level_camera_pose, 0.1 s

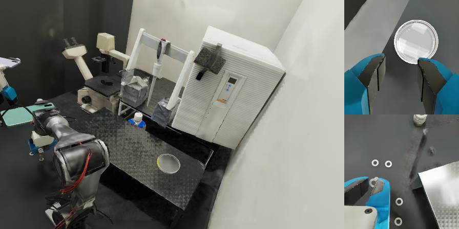R -367 700 583, -33 87 37, 74 0 67, 16. L -636 685 813, -1 95 30, 100 1 -1, 44. Camera 782, 15 54 83, 96 -27 0
R408675396467587537574500567016 L341671453499595530600501499044

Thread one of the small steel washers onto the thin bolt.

R407677397467587537574500567002
